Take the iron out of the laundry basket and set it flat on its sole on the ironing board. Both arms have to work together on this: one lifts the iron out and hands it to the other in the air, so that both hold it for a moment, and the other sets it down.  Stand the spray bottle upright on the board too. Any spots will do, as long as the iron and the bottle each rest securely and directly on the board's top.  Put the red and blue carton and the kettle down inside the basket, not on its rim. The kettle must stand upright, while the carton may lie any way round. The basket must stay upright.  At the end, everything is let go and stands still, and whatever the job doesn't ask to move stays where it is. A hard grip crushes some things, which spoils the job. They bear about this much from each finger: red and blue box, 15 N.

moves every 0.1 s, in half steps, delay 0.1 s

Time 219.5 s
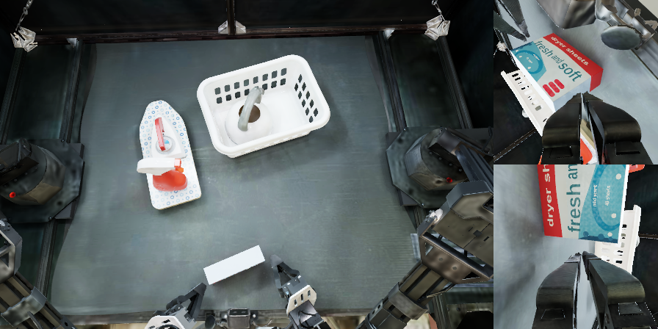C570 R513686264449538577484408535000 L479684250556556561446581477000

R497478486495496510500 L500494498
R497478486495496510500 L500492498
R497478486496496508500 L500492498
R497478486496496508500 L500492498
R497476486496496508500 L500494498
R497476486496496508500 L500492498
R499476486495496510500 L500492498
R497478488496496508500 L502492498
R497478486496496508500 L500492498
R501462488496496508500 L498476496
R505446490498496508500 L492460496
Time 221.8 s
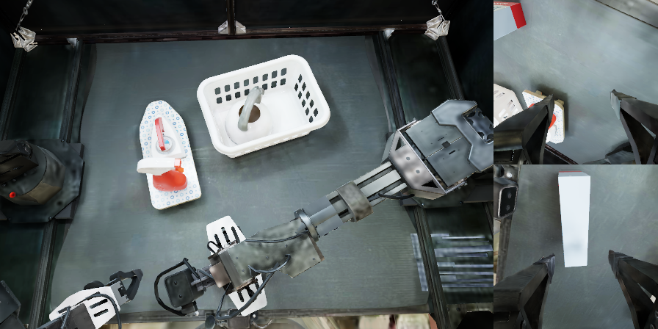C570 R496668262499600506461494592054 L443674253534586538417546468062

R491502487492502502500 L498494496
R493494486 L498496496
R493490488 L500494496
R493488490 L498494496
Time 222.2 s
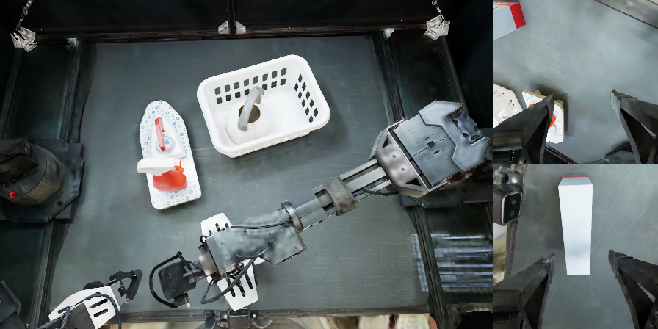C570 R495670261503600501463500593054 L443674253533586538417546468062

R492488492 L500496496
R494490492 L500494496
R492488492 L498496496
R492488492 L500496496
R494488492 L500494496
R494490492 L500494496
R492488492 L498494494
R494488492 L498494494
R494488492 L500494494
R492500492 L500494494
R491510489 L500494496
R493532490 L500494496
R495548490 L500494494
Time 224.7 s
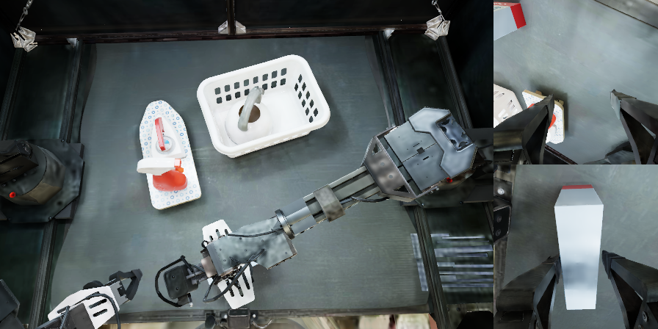C570 R494683261502600501462500593039 L442674253534586537417546468062

R496490492500498504493
R498490492500498504493
R496490492500500504493
R496490492500498504493
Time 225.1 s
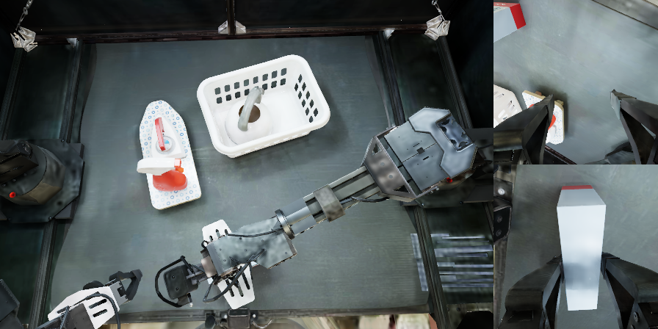C570 R494683261502600501462500593030 L442674253534587537417546468062

R496488492500500504493
R496490492500500504495
R494490492500500504495
R498480494500498504506
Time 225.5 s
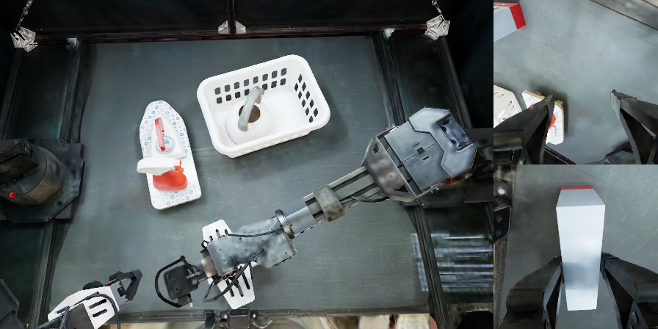C570 R494683261502600501462500593030 L442674253534587537417546468062

R500468498
R504438504
R505408510500500506500
R499398512497500510500
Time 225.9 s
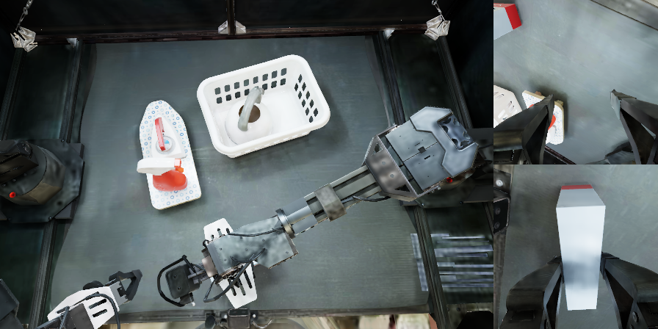C570 R496679262505600502461500592030 L442674253534587537417546468062

R495404512497500510500
R492432506497500510500
R490452501497500510500
R488464497497500510500
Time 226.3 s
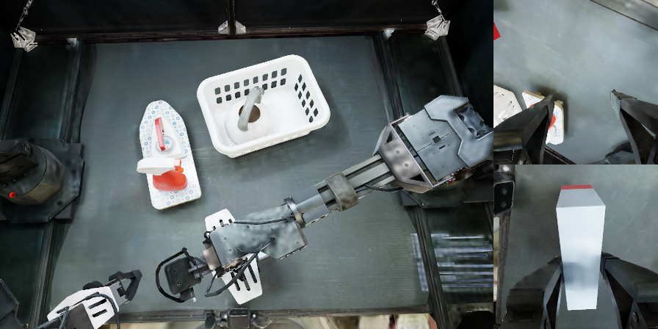C570 R497672264505600502461500592030 L442674253534587537417546468062

R488466497497502510500
R488468497497502510500
R488468497497502510500
R486464497497500510500
R488466497497500510500
R488466497497502510500
R488468497497502510500
R488466497497502510500
R488468497497502510500
R486466497497502510500
R491458512497504510500
R497450526497508510500
R510430567497520510500
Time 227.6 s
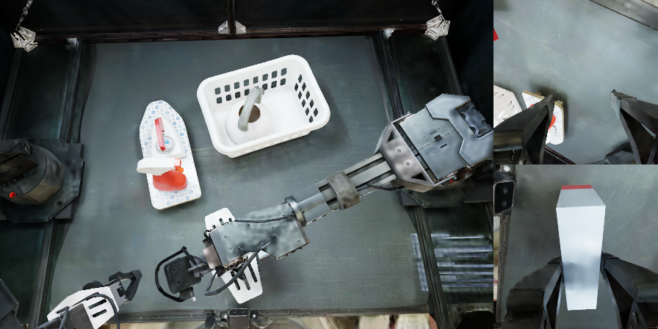C570 R497669265504600501462500592030 L442674253534587537417546468062

R520420601500532508500
R529408628500546508500
R536404640500556506500
R542404643500562506500
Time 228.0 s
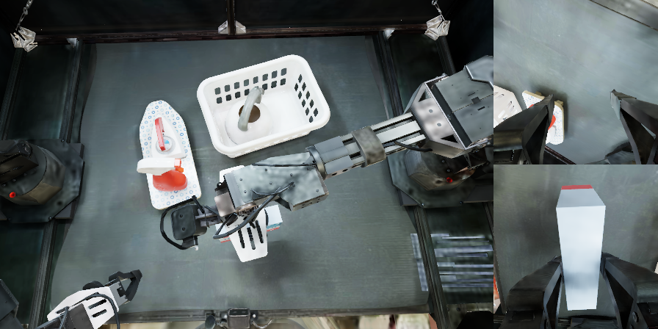C570 R502657285503600500486500599030 L442674253534587537417546468062

R544408643502564506500
R546416647502566504500
R546418647502568504500
R548426651502570504500
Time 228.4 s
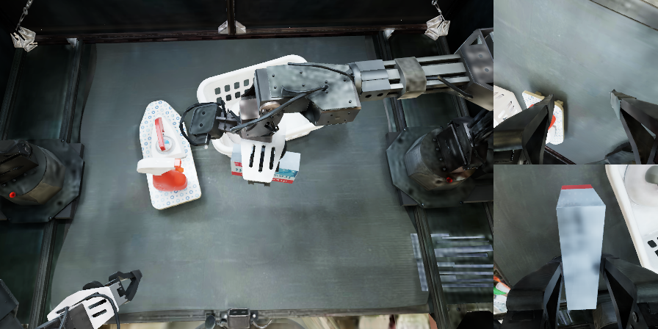C570 R509644308502600500521500598030 L442674253534587537417546468062

R550434651502572504500
R550452653502574502500
R551468657504576502500
R545508635502570500500
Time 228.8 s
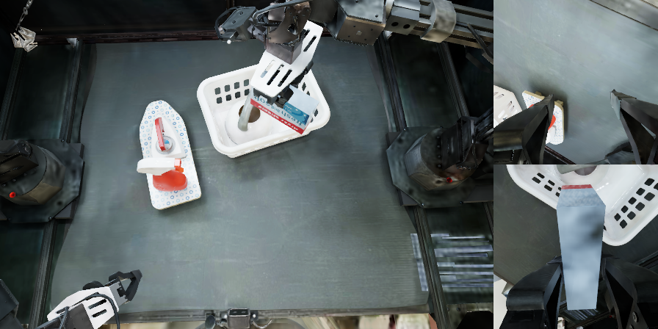C570 R518635335502600499561500579030 L442674253534587537417546468062

R536536612504564502500
R522586575504556502500
R513620551504552502500
R507632526504542502500
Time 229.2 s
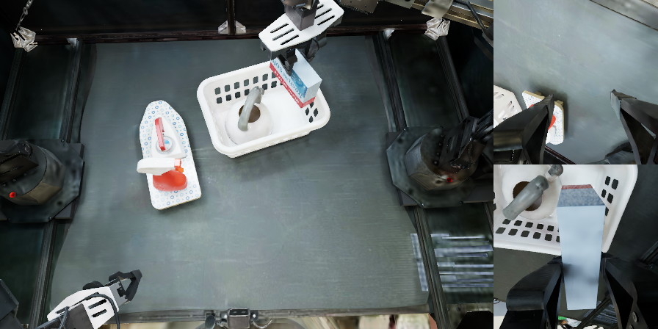C570 R525648354501600499589499546030 L442674253534587537417546468062

R503636516504534500500
R502622508502520500500
R500606506502510500500
R500582506502506500500
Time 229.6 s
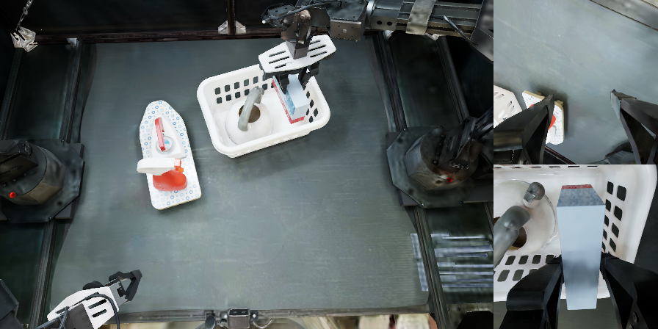C570 R526667355500600499594500534030 L442674253534587537417546468062

R500568504
R500552506
R500542504
R500530504
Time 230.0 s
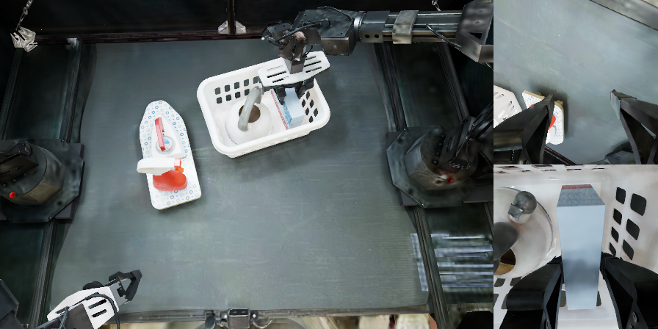C570 R525678356500600499595500532030 L442674253534587537417546468062

R502524504
R500514504
R500508504
R500504504
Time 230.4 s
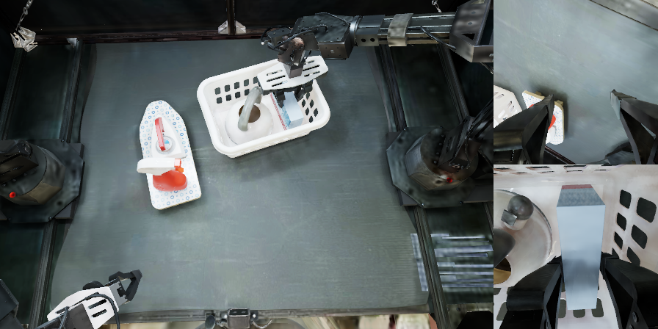C570 R525681356500600499595500532030 L442674253534587537417546468062

R502506504
R500504506
R500504504
R500504504
R500504502
R500504504
R500504504
R500504504
R500504504
R502504504
R500504504
R500504504
R500504502
R500504504
R500504504504502498514
R500504504502502498514
R500504504502500500509
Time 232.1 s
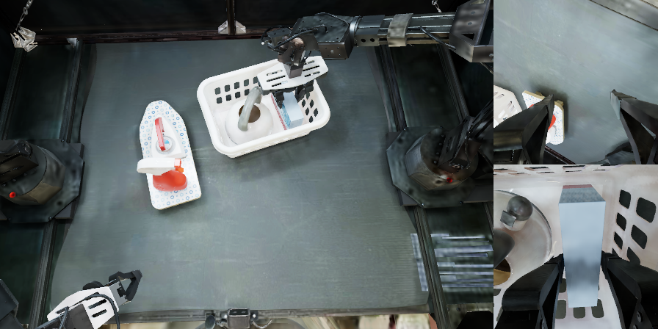C570 R525681356500600499595500532038 L442674253534587537417546468062

R500504502
R500502504
R498502506
R500504502
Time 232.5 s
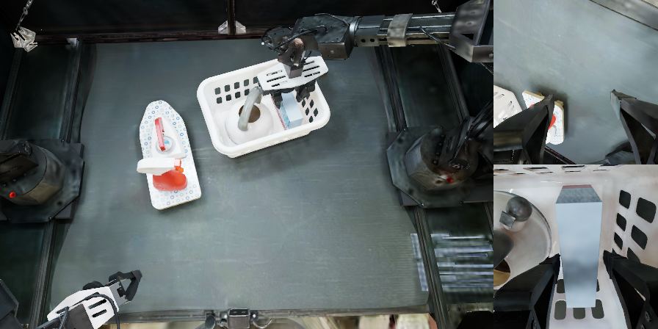C570 R525681356500600499595500532043 L442674253534587537417546468062

R500486504
R500472504
R500432504502500500519
R496394506504500502519
R516374497506500504510
